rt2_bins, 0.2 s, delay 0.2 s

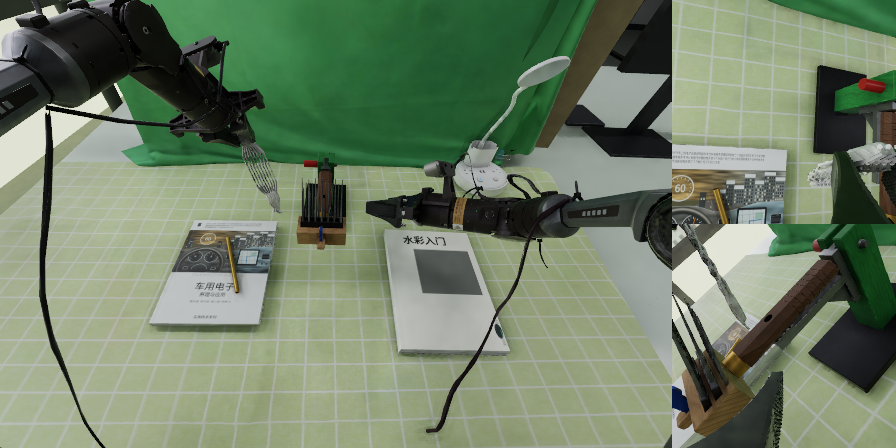R 438 -66 109, 43 85 -31, 67 -52 -52, 99. L 459 192 238, 51 -25 -82, 7 -94 33, 22. Camera 13 38 515, 67 -2 -74, 1 -100 4

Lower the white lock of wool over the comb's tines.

0 128 128 128 128 128 128 0 125 123 136 147 118 108 255
